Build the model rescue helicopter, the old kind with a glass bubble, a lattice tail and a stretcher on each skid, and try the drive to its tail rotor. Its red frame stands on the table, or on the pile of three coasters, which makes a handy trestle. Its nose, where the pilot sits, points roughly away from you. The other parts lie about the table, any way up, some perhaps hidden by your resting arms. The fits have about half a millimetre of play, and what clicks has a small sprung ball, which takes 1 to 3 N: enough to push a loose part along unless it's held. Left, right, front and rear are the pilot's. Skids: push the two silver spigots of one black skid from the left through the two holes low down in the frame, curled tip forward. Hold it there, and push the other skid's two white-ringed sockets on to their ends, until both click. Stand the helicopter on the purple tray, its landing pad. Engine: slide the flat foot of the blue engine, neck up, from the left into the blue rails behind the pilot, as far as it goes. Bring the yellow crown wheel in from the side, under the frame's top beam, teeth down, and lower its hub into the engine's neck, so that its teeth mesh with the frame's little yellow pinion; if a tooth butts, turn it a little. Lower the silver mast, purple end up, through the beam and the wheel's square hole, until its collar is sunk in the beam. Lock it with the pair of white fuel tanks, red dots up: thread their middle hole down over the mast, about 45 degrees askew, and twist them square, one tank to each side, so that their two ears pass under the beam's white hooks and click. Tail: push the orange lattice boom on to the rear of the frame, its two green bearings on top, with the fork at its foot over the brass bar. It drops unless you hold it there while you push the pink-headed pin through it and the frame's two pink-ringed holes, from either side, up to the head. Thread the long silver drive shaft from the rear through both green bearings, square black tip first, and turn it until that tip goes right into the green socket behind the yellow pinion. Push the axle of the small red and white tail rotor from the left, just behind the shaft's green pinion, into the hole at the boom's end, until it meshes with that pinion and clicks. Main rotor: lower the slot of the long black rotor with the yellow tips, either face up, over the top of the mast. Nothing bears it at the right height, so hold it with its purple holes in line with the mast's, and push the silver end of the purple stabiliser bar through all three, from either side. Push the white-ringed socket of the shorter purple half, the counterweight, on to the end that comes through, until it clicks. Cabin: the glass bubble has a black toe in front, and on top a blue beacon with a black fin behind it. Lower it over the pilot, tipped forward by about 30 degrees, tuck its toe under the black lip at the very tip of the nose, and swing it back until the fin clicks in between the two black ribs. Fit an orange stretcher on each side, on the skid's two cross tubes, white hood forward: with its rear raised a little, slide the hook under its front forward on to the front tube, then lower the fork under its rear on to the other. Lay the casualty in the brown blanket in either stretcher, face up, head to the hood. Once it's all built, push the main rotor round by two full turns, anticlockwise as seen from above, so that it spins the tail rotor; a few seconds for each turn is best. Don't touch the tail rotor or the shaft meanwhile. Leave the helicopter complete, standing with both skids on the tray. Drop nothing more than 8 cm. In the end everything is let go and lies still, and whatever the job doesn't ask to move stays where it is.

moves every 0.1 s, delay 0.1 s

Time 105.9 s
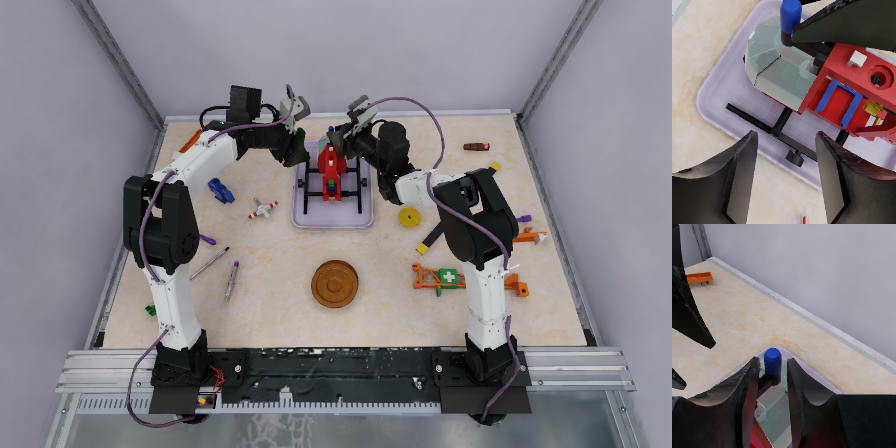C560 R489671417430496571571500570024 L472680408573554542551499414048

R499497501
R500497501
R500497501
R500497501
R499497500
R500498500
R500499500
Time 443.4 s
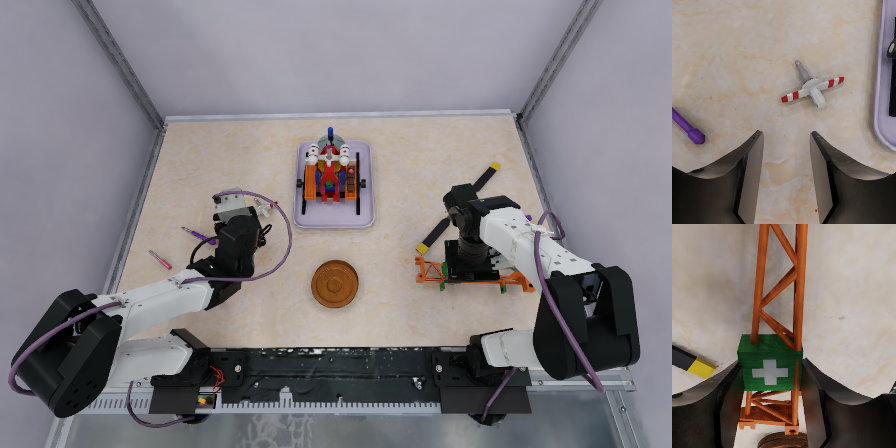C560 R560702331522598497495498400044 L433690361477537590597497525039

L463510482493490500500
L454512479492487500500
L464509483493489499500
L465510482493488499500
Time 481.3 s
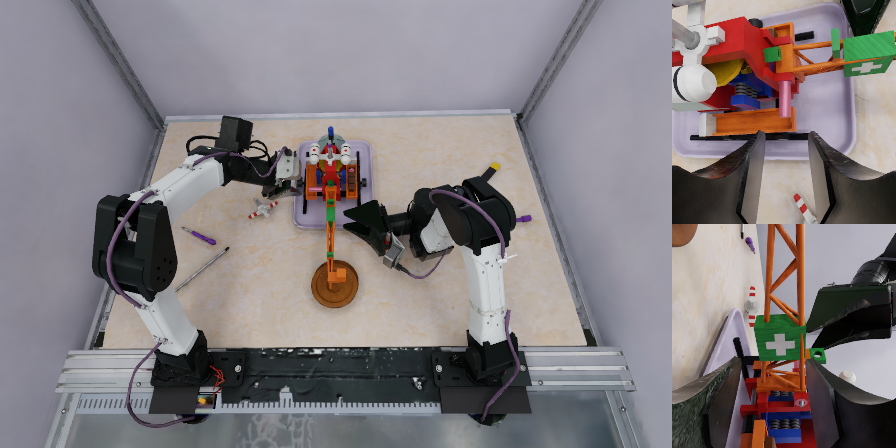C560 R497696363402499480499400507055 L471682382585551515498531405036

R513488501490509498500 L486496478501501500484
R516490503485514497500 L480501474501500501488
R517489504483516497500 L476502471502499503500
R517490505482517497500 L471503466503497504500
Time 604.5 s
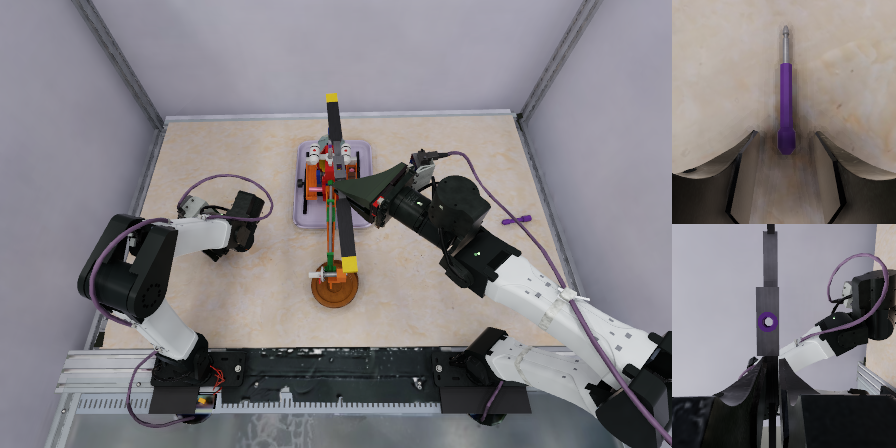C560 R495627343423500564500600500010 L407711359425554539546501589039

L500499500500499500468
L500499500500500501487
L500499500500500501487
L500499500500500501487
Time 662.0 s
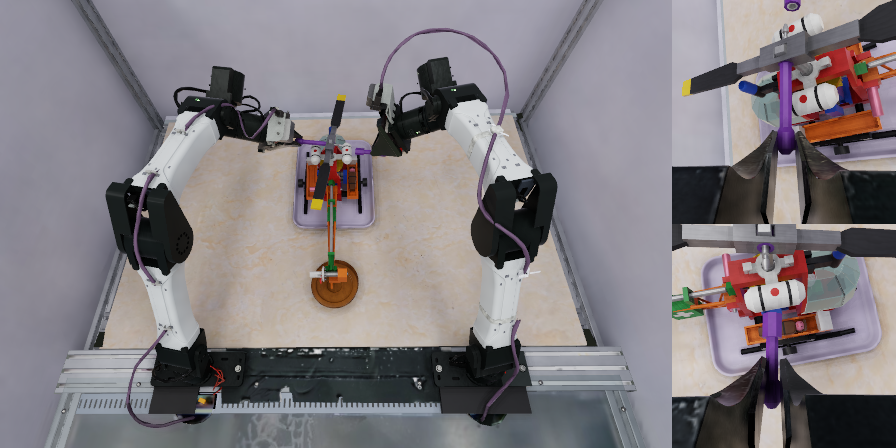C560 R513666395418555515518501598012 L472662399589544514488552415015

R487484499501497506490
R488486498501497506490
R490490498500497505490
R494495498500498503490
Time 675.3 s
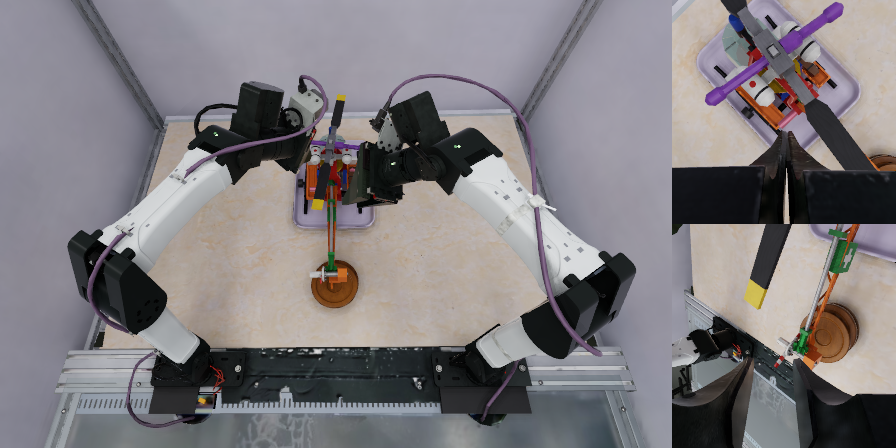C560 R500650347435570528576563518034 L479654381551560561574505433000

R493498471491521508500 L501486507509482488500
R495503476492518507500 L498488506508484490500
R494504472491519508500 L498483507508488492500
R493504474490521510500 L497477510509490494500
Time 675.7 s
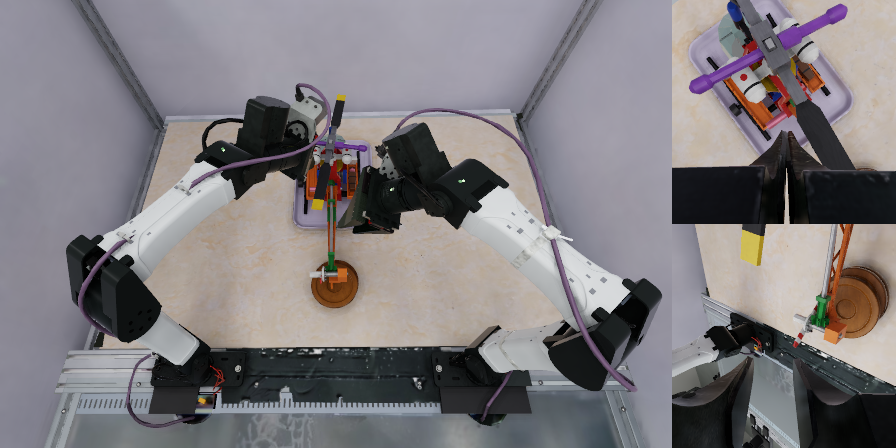C560 R498651336436571529574567500034 L480657380549558566580500441000

R494505479492518508500 L496477510509492495500
R494506477491519510500 L495479508508493496500
R494507480490522511500 L495480507508493497500
R494515476488523512500 L496482506507494497500
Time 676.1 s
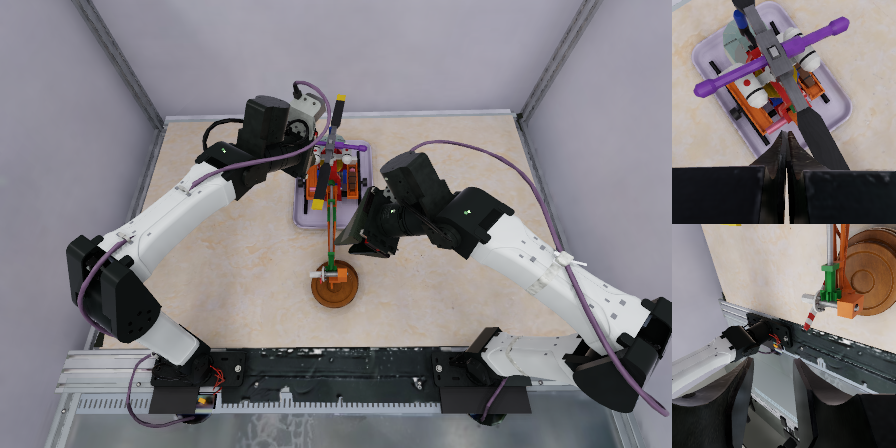C560 R496654327436570531569570482034 L480655381548555569582499443000

R494514478488522512500 L497488504505496498500
R495509488491520512500 L499495503503498500500
R495508495495515510500 L499502502
R495508499498510507500 L500505500
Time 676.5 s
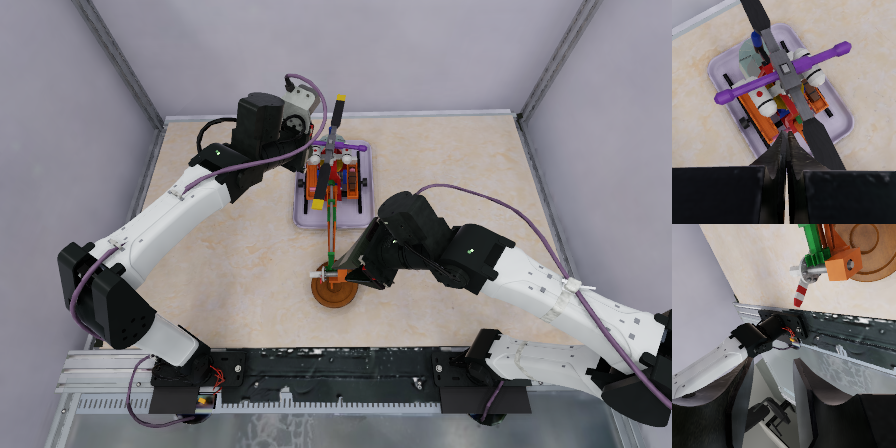C560 R495660317436570532559571463034 L479650383546549574585500447000

R496508500500506505500 L500505499
R496507500501504504500 L501505499
R498507499502503504500 L501504499
R498506499503502504500 L501503500
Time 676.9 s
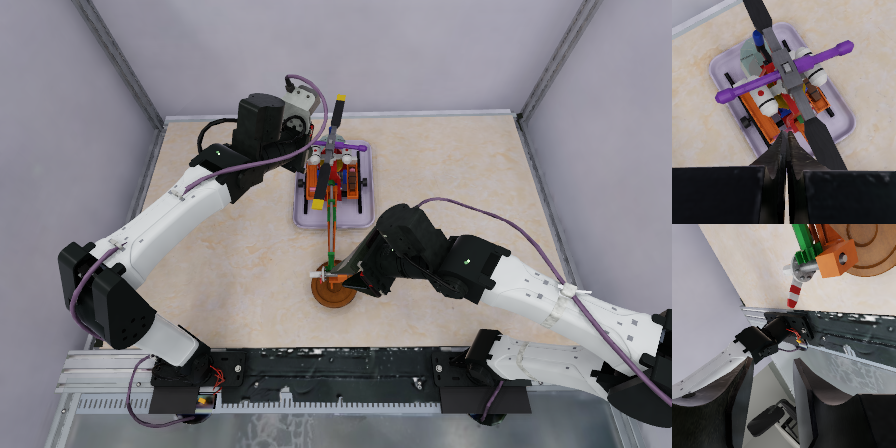C560 R494663316436569533556572458034 L479650383545549574585501448000

R498506498503502503500 L501503500
R498505499503501503500 L501503500
R498504500502502503500 L500503500
R500502501502502503500 L501503500
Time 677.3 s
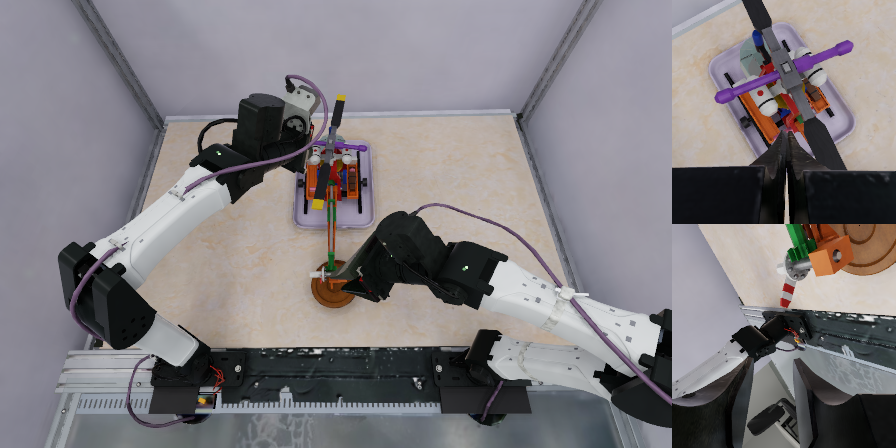C560 R494665315435569532555572458034 L479650383545549574585501448000

R500500501502502503500 L500503500
R500499501503502502500 L500503500
R500500502503502502500 L500503500
R500500502502501502500 L500503500
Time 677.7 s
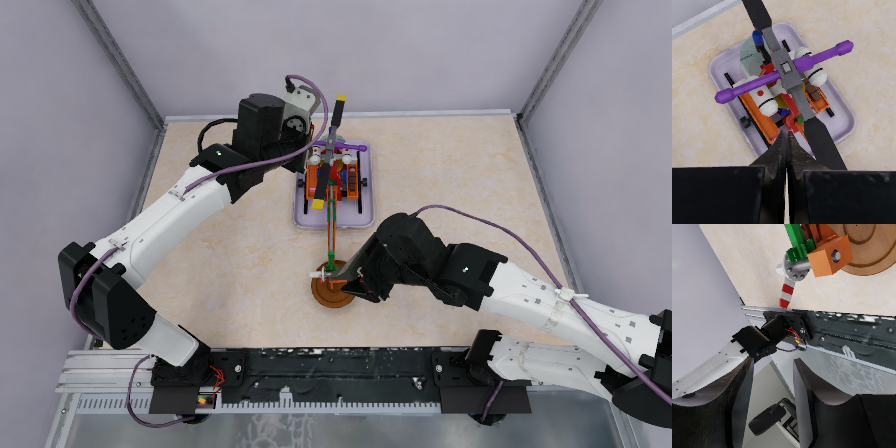C560 R494665315434568533554573458034 L479650383545549574585501447000

L500502500
R500499502 L500502500
L500502500
hold
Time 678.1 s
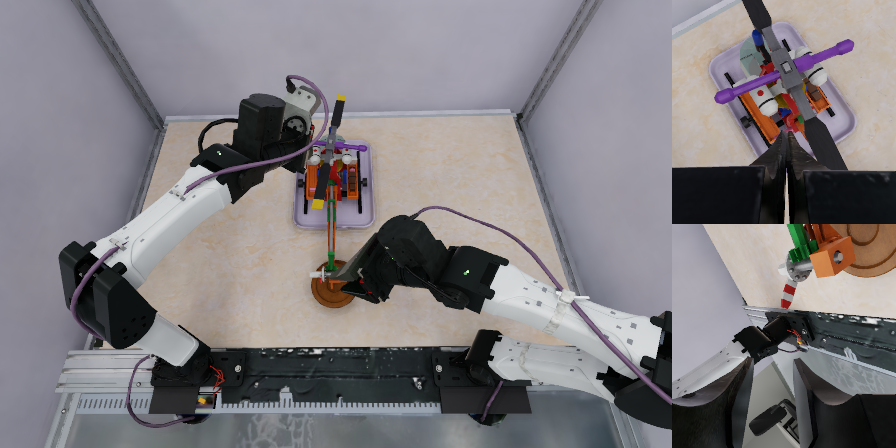C560 R494665315433566534553574459034 L479651383545549574585501447000

hold
hold
hold
L499515499498500500500
L499530499496500501500
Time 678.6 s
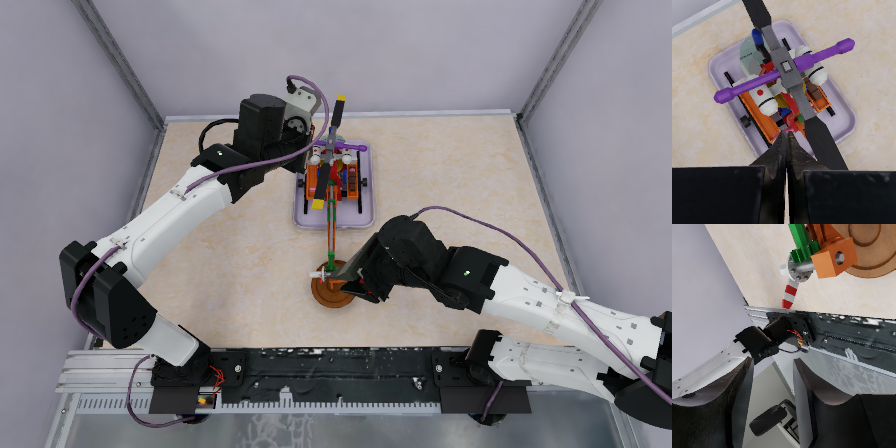C560 R494665315433566534553574459034 L479651383545550574585501447000

L499533499496500501500
L500533501497500501500
L501528503499499499500
L501525504500499499500
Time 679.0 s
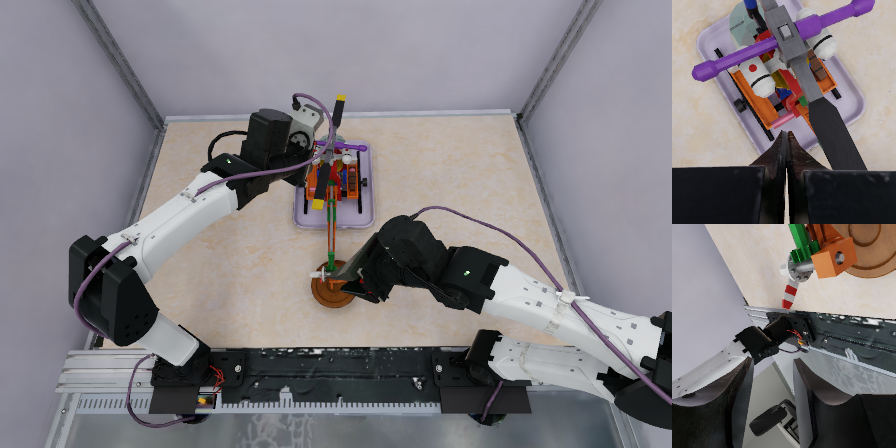C560 R494665315433566534553574459034 L478663381543557570585501447000

L501524504500499499500
L512512500
L523502496502499497500
L536495492503499496500
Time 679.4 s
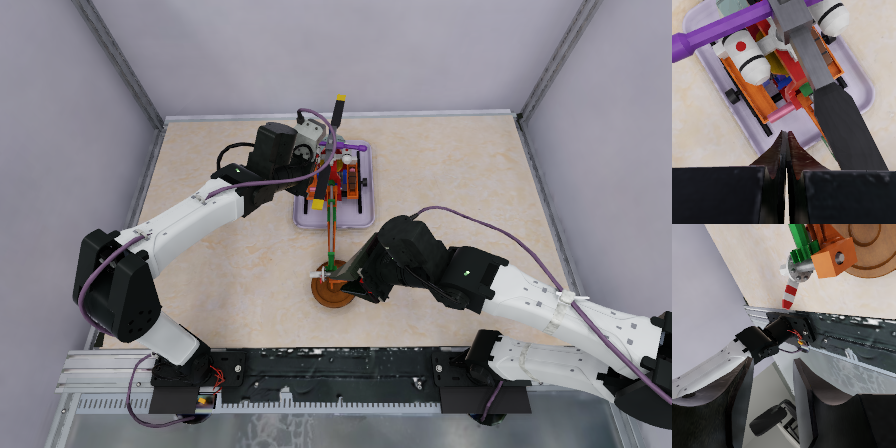C560 R494665315433566534553574459034 L480672379542560568584502446000

L543493491503498496500
L545491499503497496500
L546486506504495495500
L539483511504494495500
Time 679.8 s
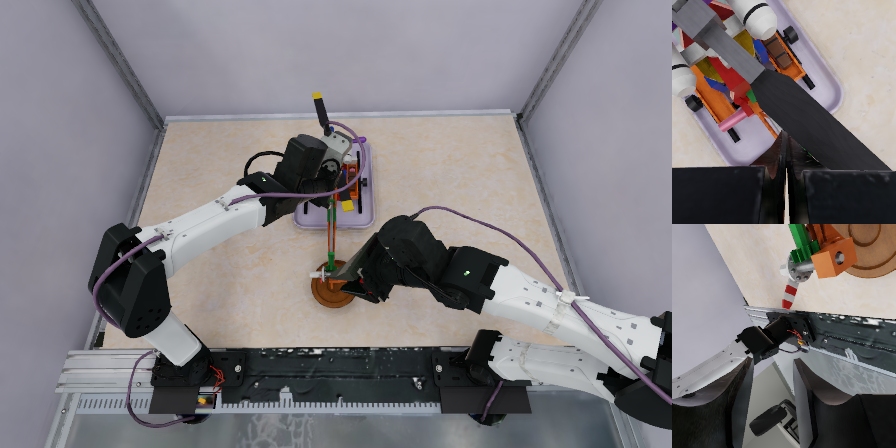C560 R494665315433566534553574459034 L493674374544561566582502443000

L538485514503494495500
L538486517502494496500
L536488518502495496500
L535491521501495497500
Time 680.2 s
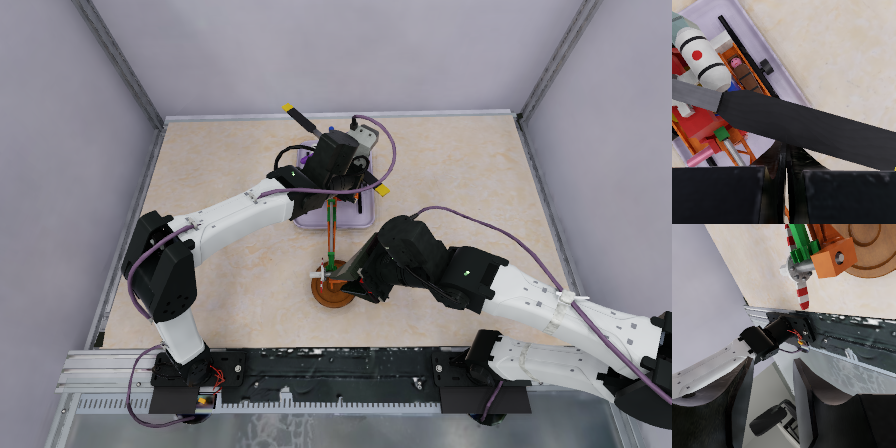C560 R494665315433566534553574459034 L506672378545558568583502444000

L533493523500496498500
L525492521500496498500
L520493524500496498500
L516494524500496499500
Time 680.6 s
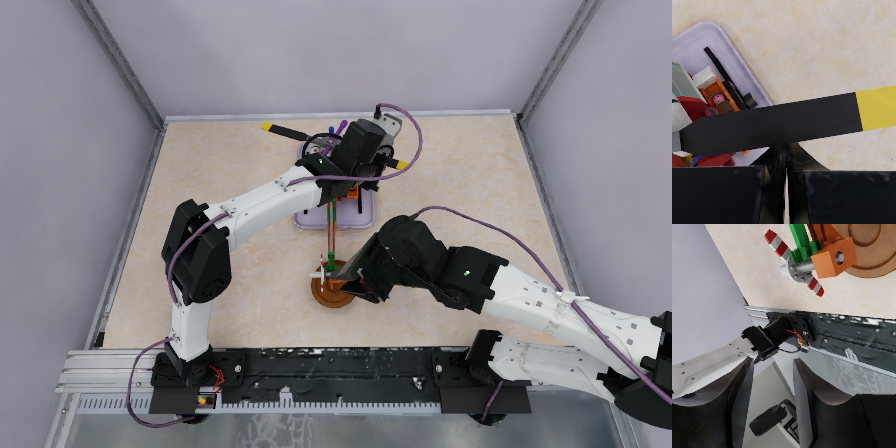C560 R494665315433566534553574459034 L517672385545558568583501444000

L517491529500496498500
L515493530500496498500
L502487515499496499500
L493478499499497500500
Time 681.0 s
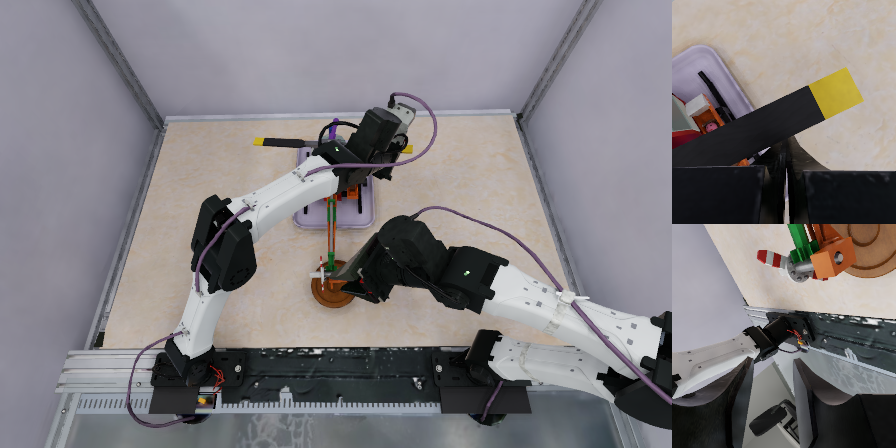C560 R494665315433566534553574459034 L525671392545557569583501444000

L484466486499497499500
L480453481501497498500
L471441490503496496500
L464436497504496494500
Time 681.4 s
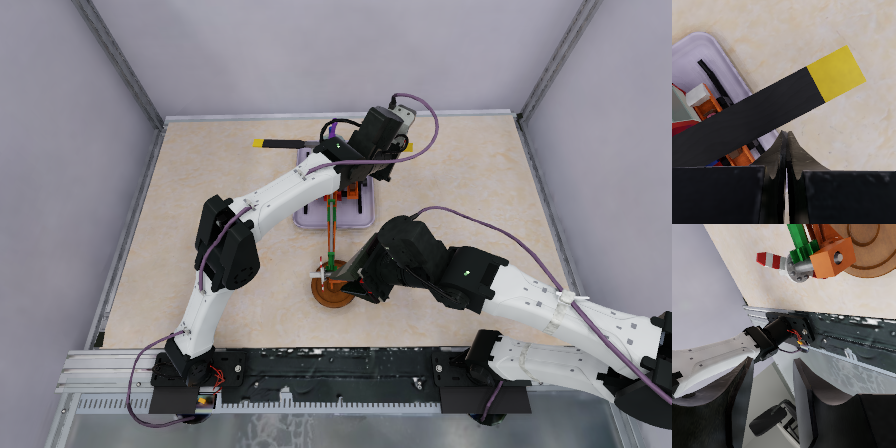C560 R494665315433566534553574459034 L522671389543561566583503444000

L459447512504497494500
L457464523503497496500
L455478531502498498500
L457483531502499499500
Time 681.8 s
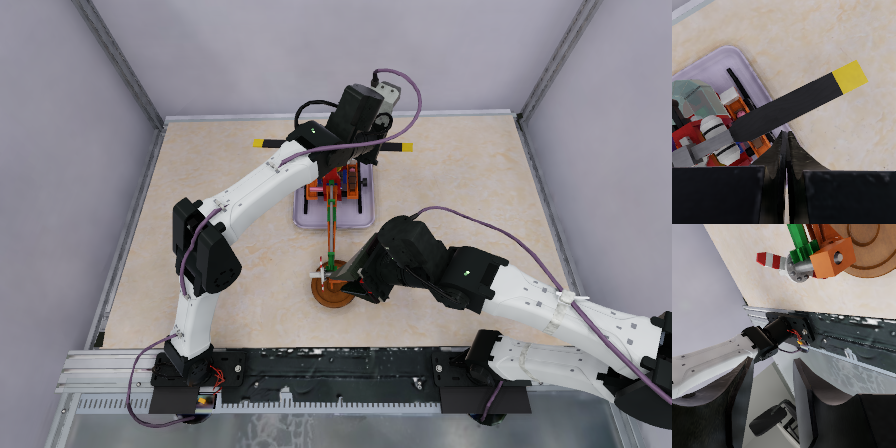C560 R494665315433566534553574459034 L511658394542557570585501448000

L462479529503501498500
L466475528504502497500
L467472529504503496500
L467472532505503496500
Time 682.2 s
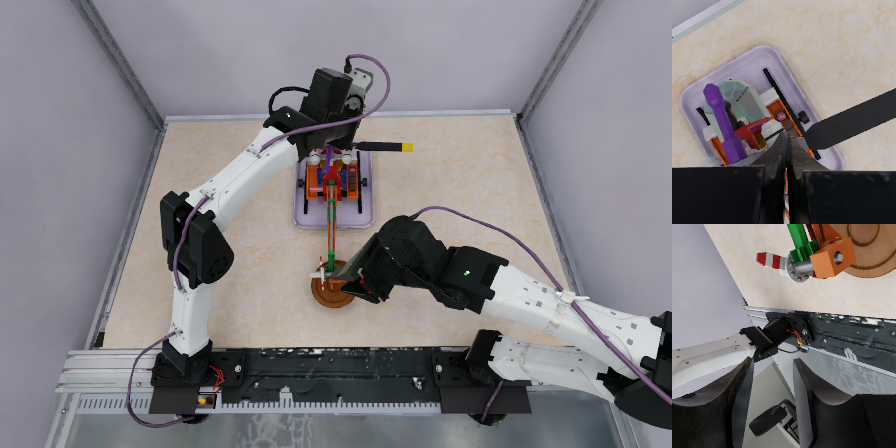C560 R494665315433566534553574459034 L500657402541557571586502449000

L468478532504503496500
L468489532503502498500
L468497532502502498500
L468498531502503499500
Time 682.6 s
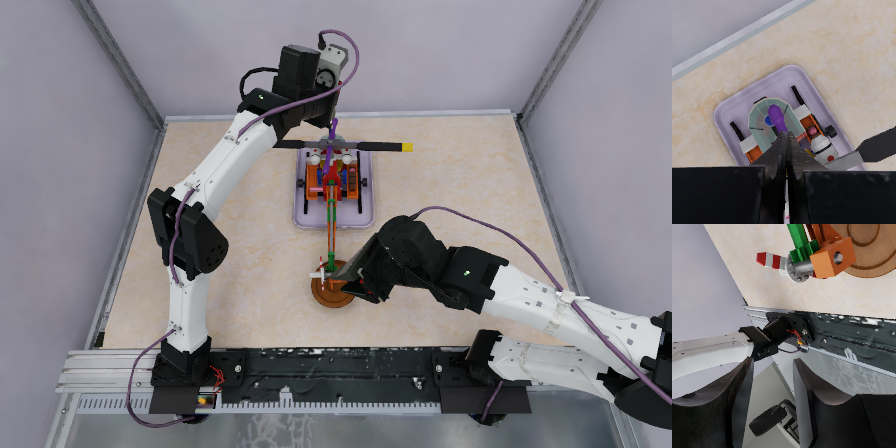C560 R494665315433566534553574459034 L489652414543553573586501449000

L467495532502503498500
L467491533503503498500
L467490532503503497500
L472504525501503499500
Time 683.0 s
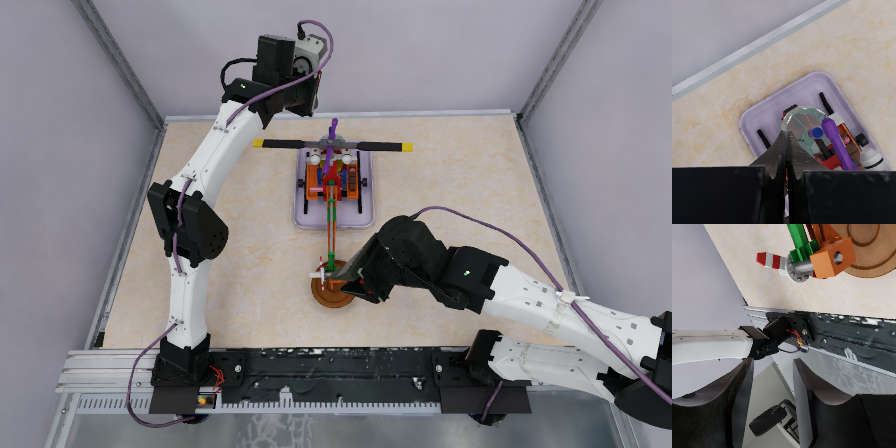C560 R494665315433566534553574459034 L479652423543552574586501449000

L477518518
L486532507497503501500
L493540503496502501500
L497524501
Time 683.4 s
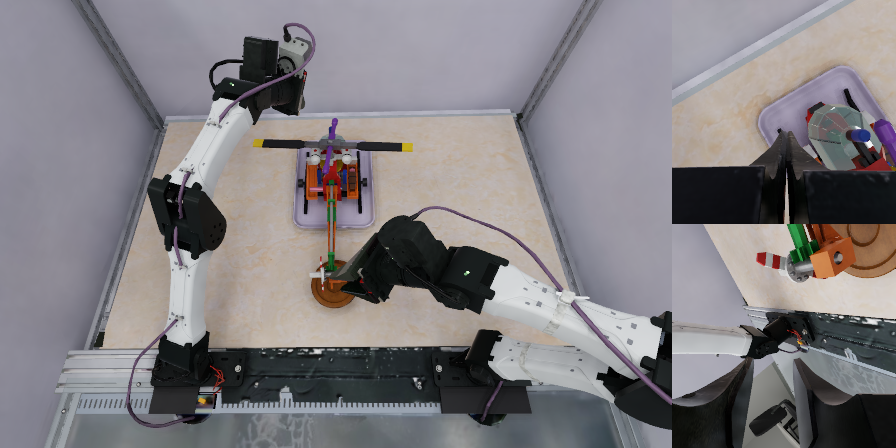C560 R494665315433566534553574459034 L472662428542556571586501449000

L498506504503501499500
L498496506506501498500
L495490501506501498500
L490492493505501498500
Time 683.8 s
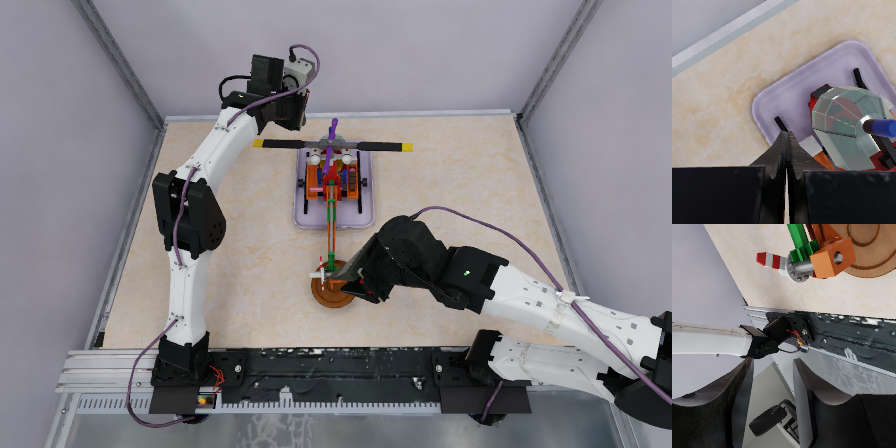C560 R494665315433566534553574459034 L471674427541561567585500448000

L485482482506501497500
L482466475509501496500
L483454470512501495500
L486451469513500494500
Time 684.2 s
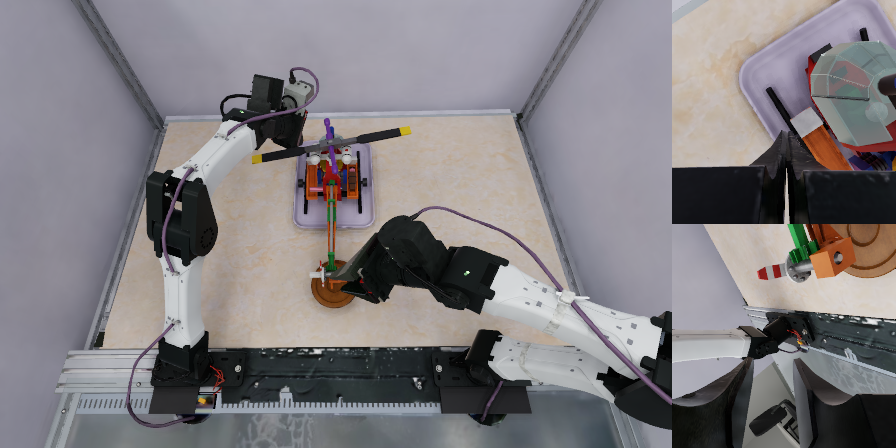C560 R494665315433566534553574459034 L468682418540567563585499447000

L491458477512500494500
L496467474510500495500
L500474471509500496500
L501479467507500496500
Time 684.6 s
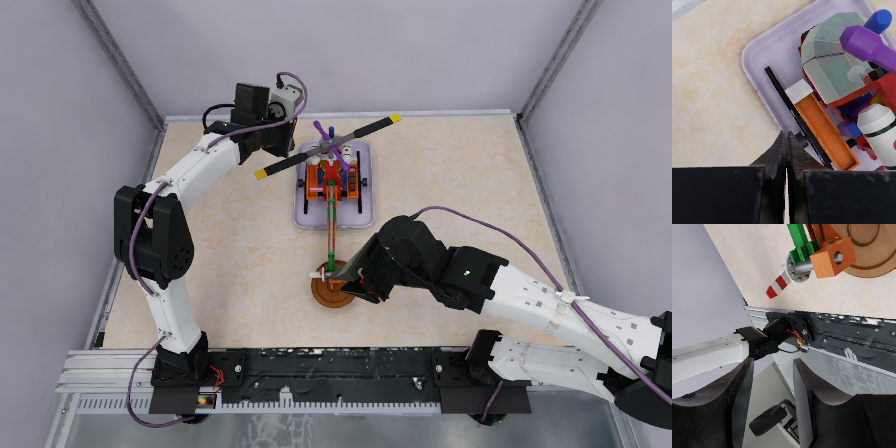C560 R494665315433566534553574459034 L464676408541563566585500447000

L509475465507500496500
L515471468508499495500
L515474470508498495500
L510478480506497496500
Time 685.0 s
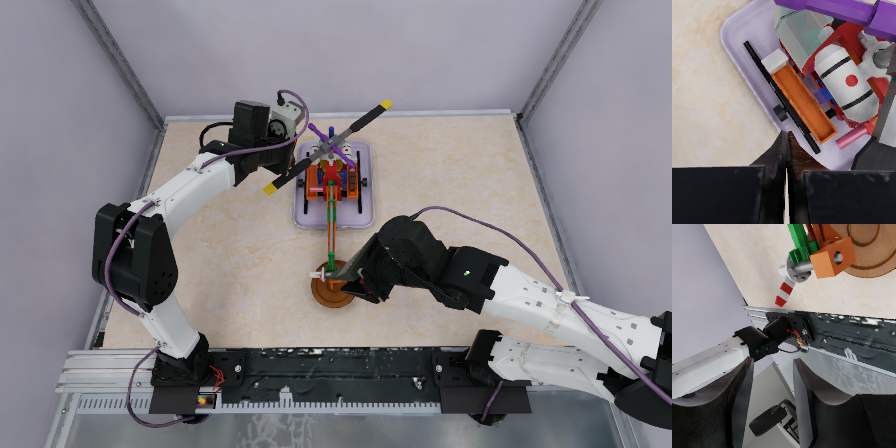C560 R494665315433566534553574459034 L467676395543562565583501445000

L509480487506496496500
L508481492505496496500
L509483490505496496500
L510482490505497496500
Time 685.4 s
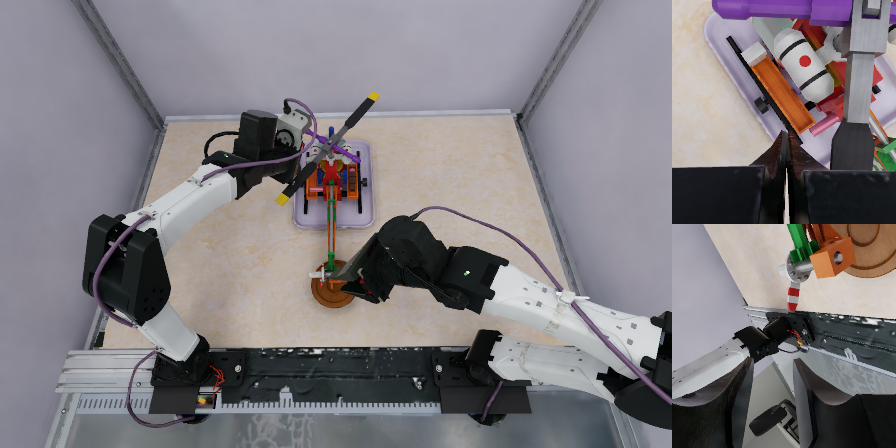C560 R494665315433566534553574459034 L470675389543562566583501444000

L508480492505496495500
L506480495505496495500
L505481495505496495500
L505482495505497496500
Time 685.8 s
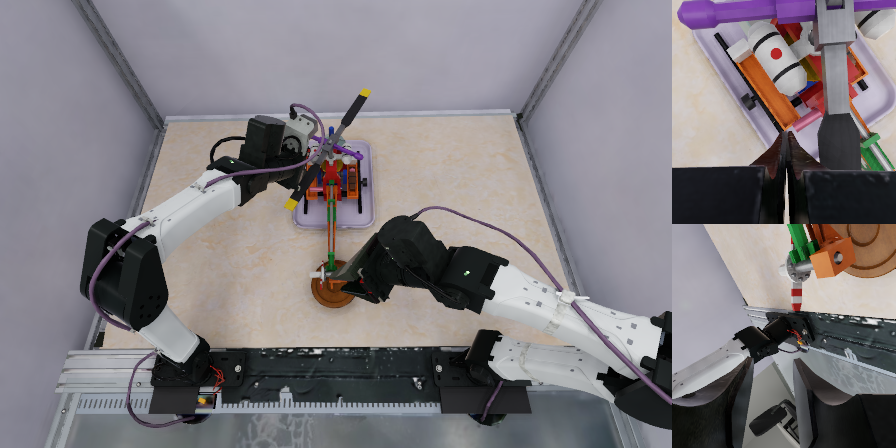C560 R494665315433566534553574459034 L473675386543562566583501445000

L505482494505497496500
L504482496505497496500
L502482499505497495500
L500482501504497495500
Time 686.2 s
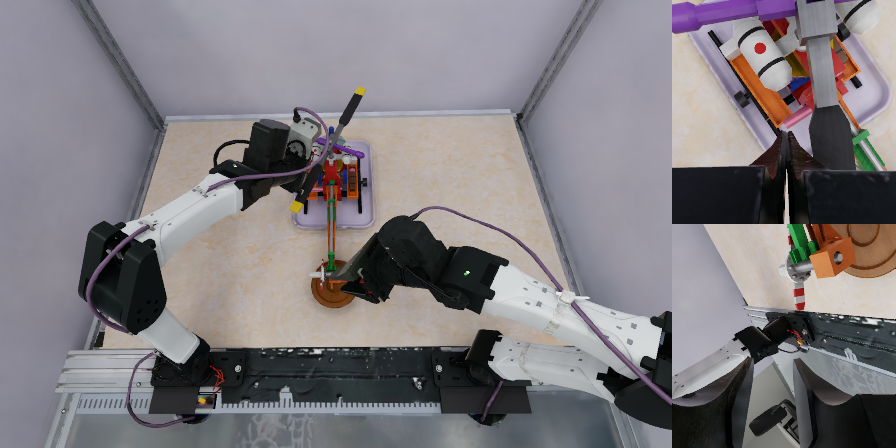C560 R494665315433566534553574459034 L475675384543562566583502445000

L500482502504497495500
L499482502504497495500
L499482502504497496500
L499483502504498496500
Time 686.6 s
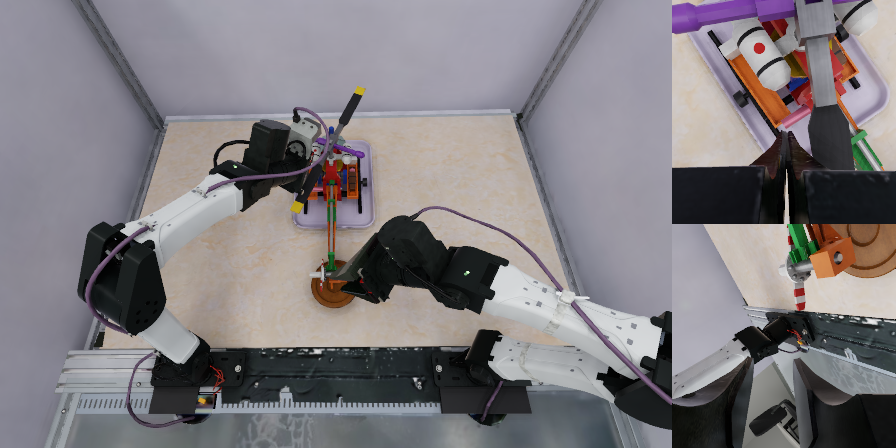C560 R494665315433566534553574459034 L475674384543561567584501445000

L499488502503498497500
L500495502
hold
L499504500
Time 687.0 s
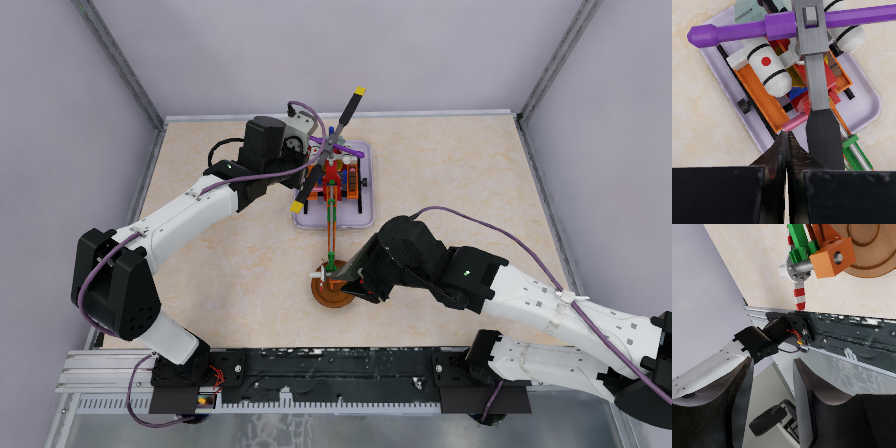C560 R494665315433566534553574459034 L475669384544556570585500447000

L499505500
L500504500
L500504500
L500503500
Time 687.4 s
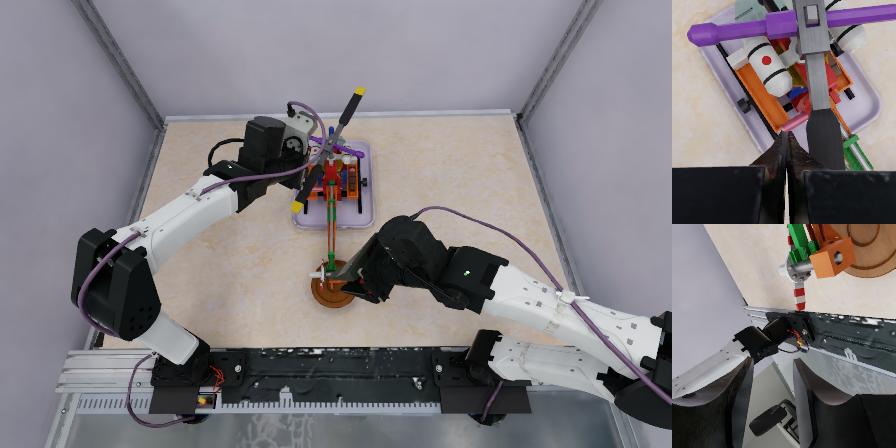C560 R494665315433566534553574459034 L475669384544557570585500447000

L500503500
L500503500
L500503500
L500503500
L513503492
L525503484
L533503480
L539503481
L539502487
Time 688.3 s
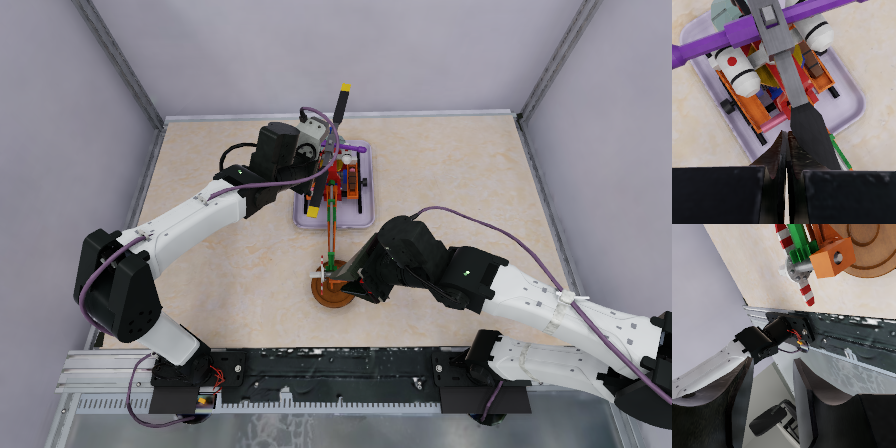C560 R494665315433566534553574459034 L483670379545557569584501446000

L537502493
L541496500
L543491505502497498500
L540490507501497498500
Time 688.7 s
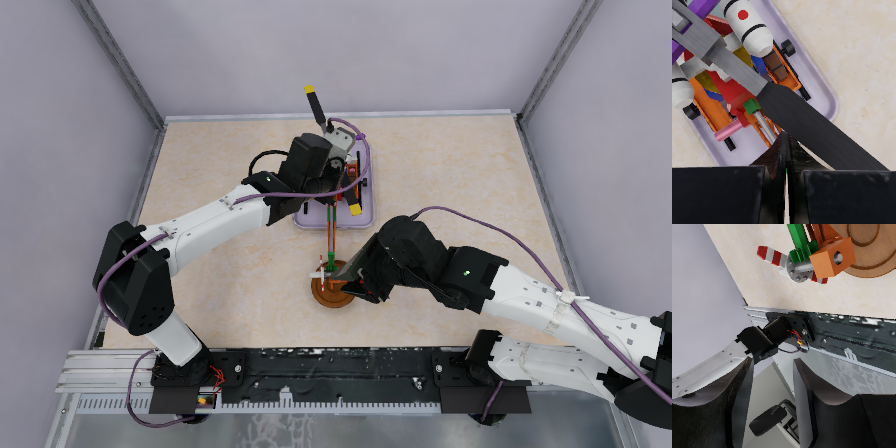C560 R494665315433566534553574459034 L495672376544558568584501445000

L539493511
L539495514
L534496515
L533497517
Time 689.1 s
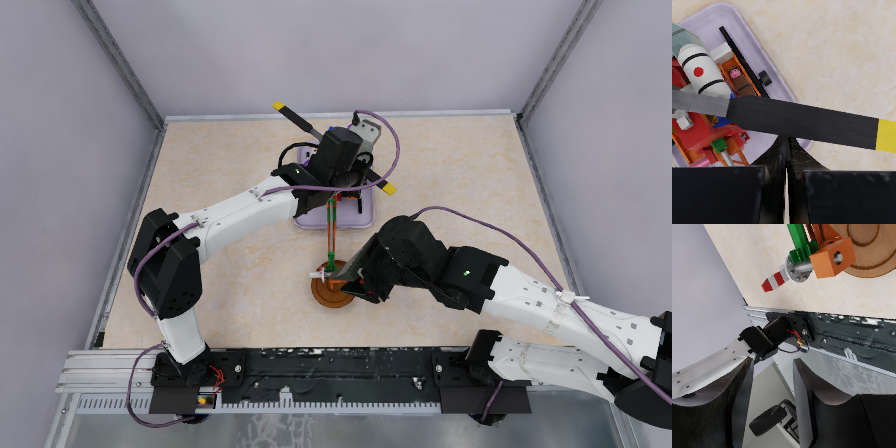C560 R494665315433566534553574459034 L508671380545556570584500446000

L532498520
L522497516
L518499517
L514502517498499503500
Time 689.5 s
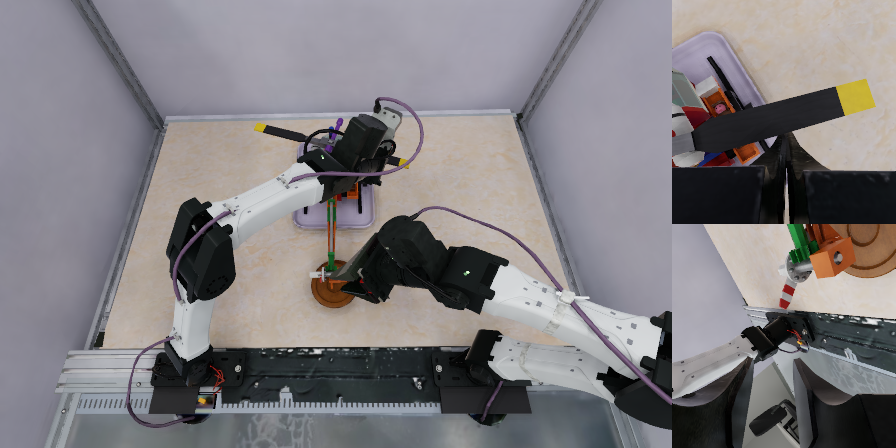C560 R494665315433566534553574459034 L518671388544556570585500447000

L516497523
L514499524
L500491505498500503500
L490481487498500503500
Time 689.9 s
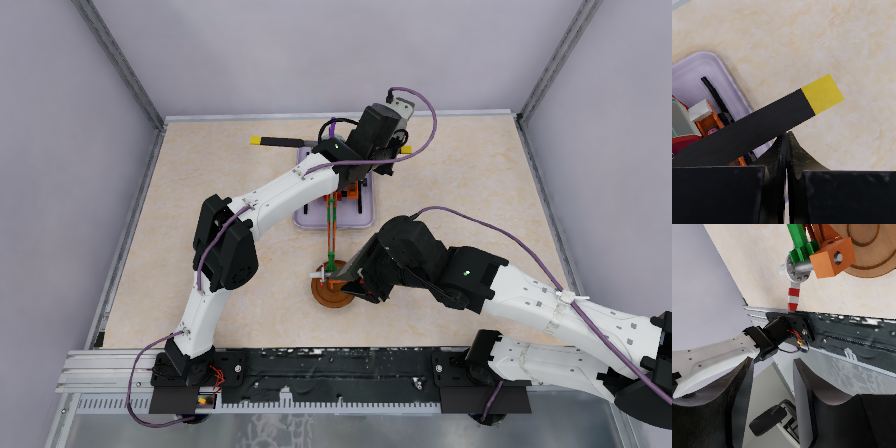C560 R494665315433566534553574459034 L525669394545555571585499447000

L481468475498500502500
L477454471
L469448485
L465450499503500498500
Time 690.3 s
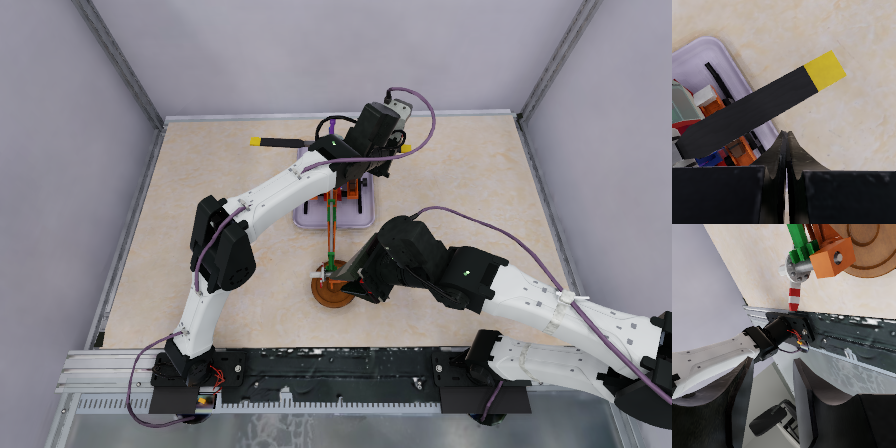C560 R494665315433566534553574459034 L521667390543559569585500447000

L468466506
L465481516
L463487522501501502500
L463485524501503501500
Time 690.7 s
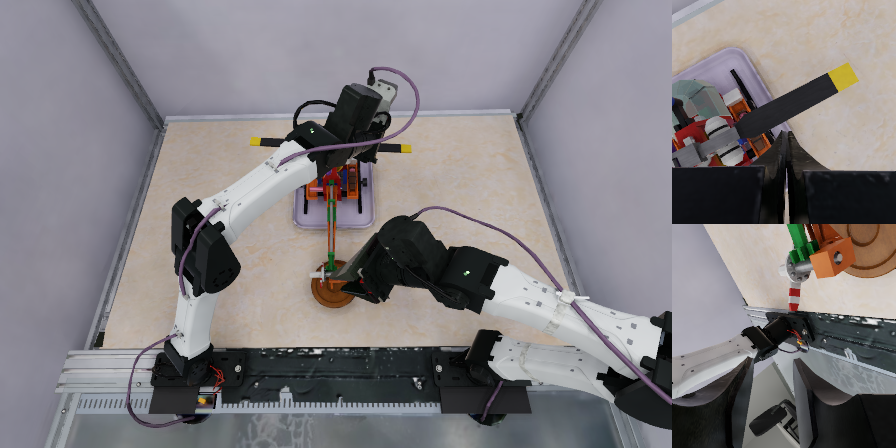C560 R494665315433566534553574459034 L513658393542556571586500449000

L464481526502503500500
L465477526503504499500
L468474525504505499500
L469476526504505499500
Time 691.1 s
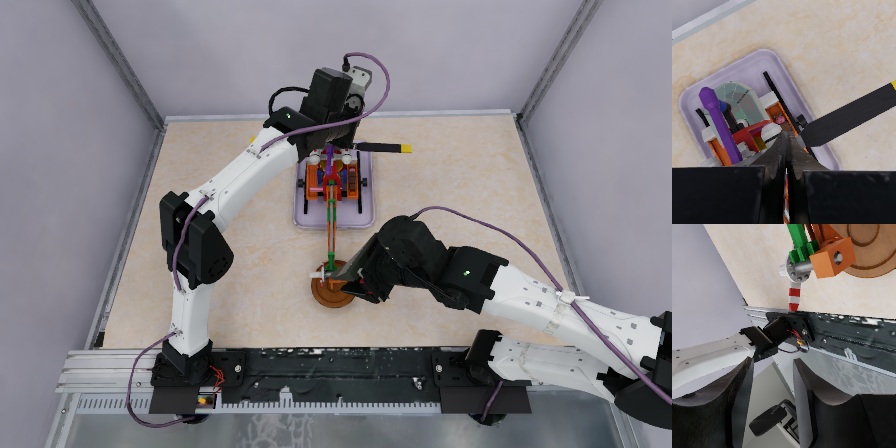C560 R494665315433566534553574459034 L501657403541556572587500451000

L469481527503505499500
L471488527502505500500
L471497528501505500500
L471504528500506501500
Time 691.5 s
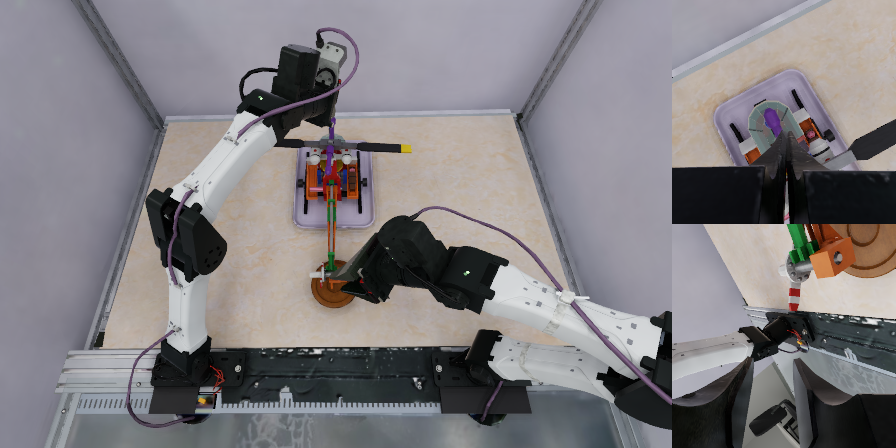C560 R494665315433566534553574459034 L490650413542551575587500451000

L471505527500506501500
L471501528501506501500
L470498528501505500500
L472497527501506500500
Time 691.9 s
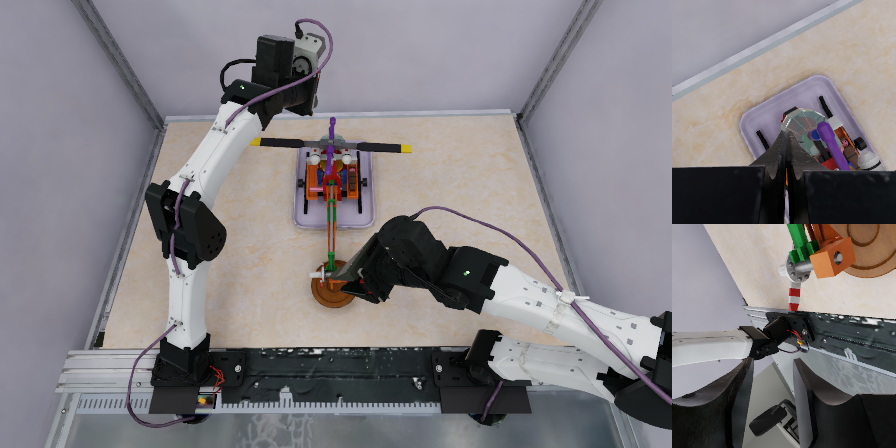C560 R494665315433566534553574459034 L479651423542550576587500451000

L479514517499506501500
L487532506496506503500
L496533497495506503500
L501526495497505502500
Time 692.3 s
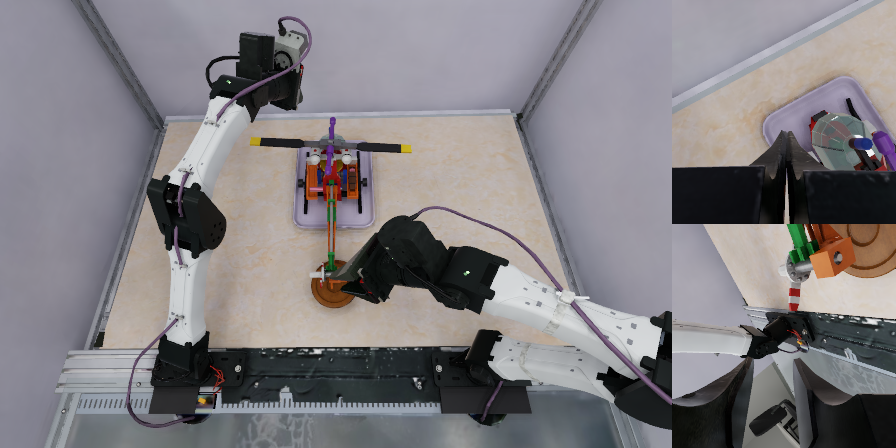C560 R494665315433566534553574459034 L470659430541554573587500451000

L503512497502504501500
L502512498502504501500
L501508497502504501500
L497489492506504499500
